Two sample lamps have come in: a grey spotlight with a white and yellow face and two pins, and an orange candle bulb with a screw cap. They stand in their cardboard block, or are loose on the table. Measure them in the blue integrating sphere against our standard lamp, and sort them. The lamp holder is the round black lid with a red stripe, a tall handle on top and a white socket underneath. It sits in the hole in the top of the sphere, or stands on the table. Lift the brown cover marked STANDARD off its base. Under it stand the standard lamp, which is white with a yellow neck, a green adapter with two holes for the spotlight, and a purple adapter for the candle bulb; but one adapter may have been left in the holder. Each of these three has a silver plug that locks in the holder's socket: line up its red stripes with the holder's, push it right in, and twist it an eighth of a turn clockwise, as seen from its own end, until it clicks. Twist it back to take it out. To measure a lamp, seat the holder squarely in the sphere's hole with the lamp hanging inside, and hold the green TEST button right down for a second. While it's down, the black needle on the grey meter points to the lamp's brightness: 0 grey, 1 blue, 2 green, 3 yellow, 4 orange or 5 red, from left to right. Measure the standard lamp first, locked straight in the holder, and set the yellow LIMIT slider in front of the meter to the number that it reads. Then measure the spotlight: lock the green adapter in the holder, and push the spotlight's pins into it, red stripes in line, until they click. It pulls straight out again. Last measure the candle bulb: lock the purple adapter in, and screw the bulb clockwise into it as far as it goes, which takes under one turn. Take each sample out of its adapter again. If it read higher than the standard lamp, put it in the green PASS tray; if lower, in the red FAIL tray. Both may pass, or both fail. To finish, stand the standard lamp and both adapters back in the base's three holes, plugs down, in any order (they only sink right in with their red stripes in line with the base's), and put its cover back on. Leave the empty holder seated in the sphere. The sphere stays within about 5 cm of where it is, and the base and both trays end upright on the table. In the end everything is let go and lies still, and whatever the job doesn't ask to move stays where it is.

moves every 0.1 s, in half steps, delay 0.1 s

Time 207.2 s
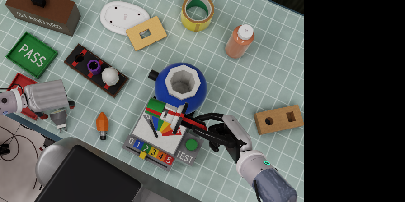C578 R526703281410501544531572562025e576639184 L434766301515591461593500537067e398665286

L496508506468504489500
L498506505483504493500
L496506502
L500502496
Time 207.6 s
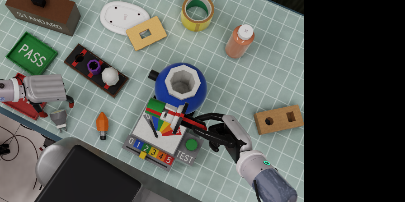C578 R526703281410501544531572562025e576639184 L434767302519584449593500536067e398671284

hold
hold
L494508492500506504500
L490514489499512507500
L488516490499512507500
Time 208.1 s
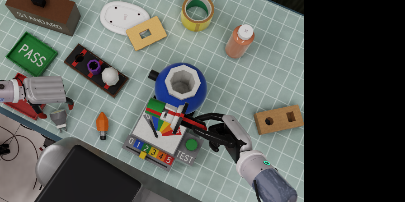C578 R526703281410501544531572562025e576639184 L433768300516584448594502533067e398672284

L494510496500508504500
L497508495
L502510495
L501512493
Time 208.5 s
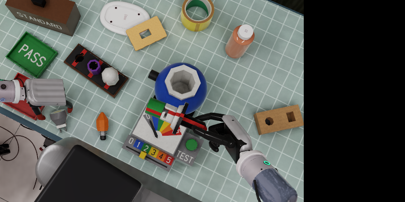C578 R526703281410501544531572562025e576639184 L432770299512584447596505528067e398674284

L501514493
L502512495
L502506499500498500460
L502502504500498500460
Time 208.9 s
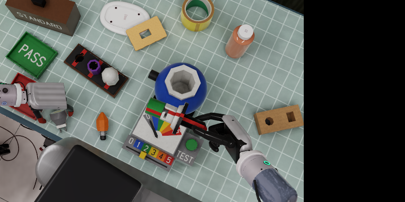C578 R526703281410501544531572562025e576639184 L432772297511584447596505528049e398675283

L501500502500500500460
L501500502500500500460
L501500502500500500460
L501500502500500500460
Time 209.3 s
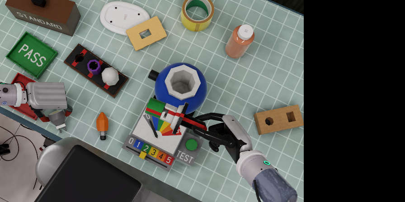C578 R526703281410501544531572562025e576639184 L432772298511584447596505528045e399674284

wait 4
L500486500
L499474498
L507440514
L513416527
L520398541
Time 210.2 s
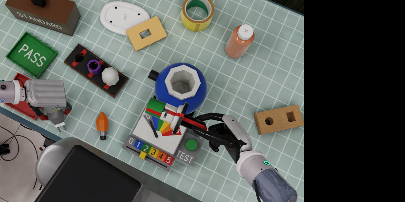C578 R526703281410501544531572562025e576639184 L434762300512584447596505528045e401664286

L520396539500496500490
L531404531498482496490
L538416519496470493490
L538438506494464492490
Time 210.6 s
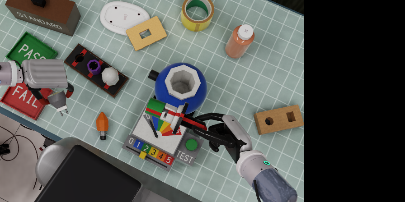C578 R526703281410501544531572562025e576639184 L440743306519582447592504539045e405647289

L540452500493462490490
L539462494491462491490
L539466494491462491490
L539466494491462491490
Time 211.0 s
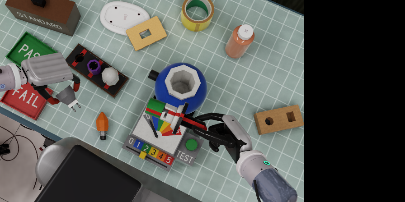C578 R526703281410501544531572562025e576639184 L447736306536579450580501559045e406637287

L541464493489462492490
L545462491486464494490
L547460490484466495490
L549458491479470497490
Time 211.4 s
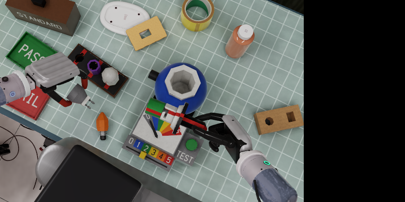C578 R526703281410501544531572562025e576639184 L457728304554572456560505580045e410627284

L551458490473472500490
L549458491472478503490
L548458489469482504490
L546460493468488507490
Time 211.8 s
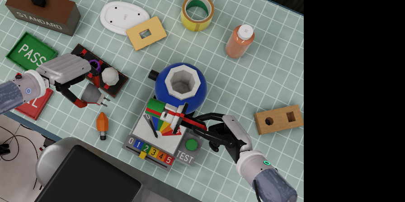C578 R526703281410501544531572562025e576639184 L466721303561563452546521586045e415616278

L544462494466494508490
L538464497466498508490e454476471
L535466498467502510490
L535472512484502504490
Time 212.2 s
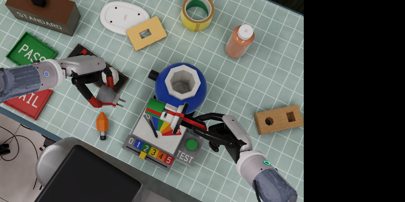C578 R526703281410501544531572562025e576639184 L475713299563549440539547579045e414607270

L521478512486504507490
L505488502489508510490e583480483
L505488488478508513490e600488482
L522478491468504512490
